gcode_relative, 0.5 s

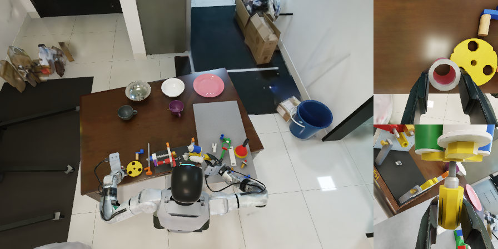R 275 -100 139, 69 70 -17, 58 -40 71, 27. L 194 365 73, 53 13 -84, 29 -96 3, 35. Camera -181 -16 1235, 51 3 -86, 7 -100 0

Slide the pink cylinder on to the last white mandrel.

T1 G91 G1 X0.0 Y0.0 Z0.0 A0.0 B0.0 C0.0 S15.8
T2 G91 G1 X3.6 Y-62.0 Z38.6 A3.5 B-14.3 C-27.8 S24.5
